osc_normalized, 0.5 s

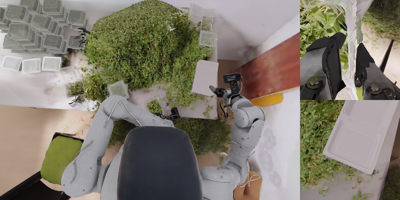R 455 -345 299, 76 22 -62, 27 -96 -1, 121. L 280 -31 47, 38 20 -90, -81 -41 -43, 9. Camera 181 9 1135, 19 2 -98, 7 -100 -1

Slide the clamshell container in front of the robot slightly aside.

[0.000, 0.000, 0.000, 0.000, 0.000, 0.000, -1.00, 0.002, -0.001, -0.004, -0.007, -0.003, 0.013, 0.93]
